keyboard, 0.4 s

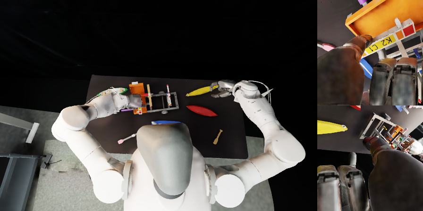R 343 942 422, -45 88 -13, 0 -15 -99, 26, tips -43 -80 193, -39 -115 197, -20 -80 98, 0 -81 92, 18 -88 81. L -128 1066 370, 4 99 16, 94 -9 33, 20, tips -40 82 189, -39 116 195, -16 79 100, 3 80 94, 21 85 83. Camera 1156, 0 94 34, 100 0 0

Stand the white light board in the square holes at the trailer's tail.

R> a57 f27 s34 k22 e8 j15 z2 L> d56 r7 s73 i2 q7 l6 x15
